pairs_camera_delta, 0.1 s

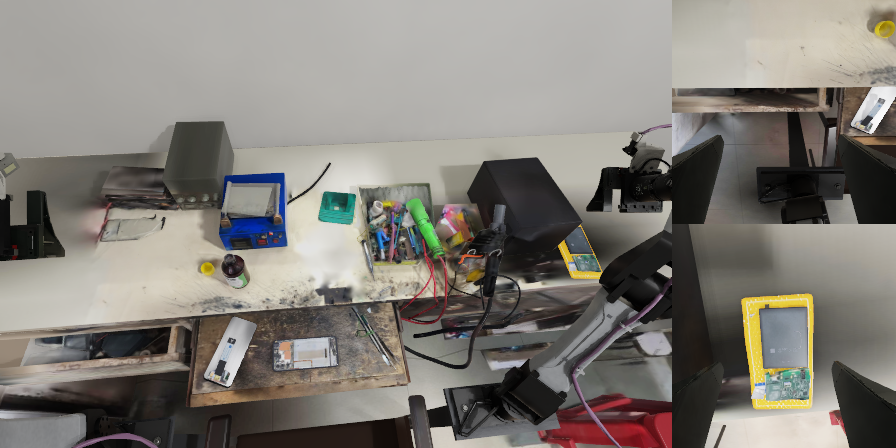R 672 -44 838, -2 -3 100, 100 3 2, 82. L -502 44 554, -7 6 100, 100 -6 8, 87. Camera 814, 3 -53 -85

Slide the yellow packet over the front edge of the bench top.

R: position x=+2 y=-9 z=+24 rotation rx=+0.6 ry=+0.0 rz=+0.5 grip=-1
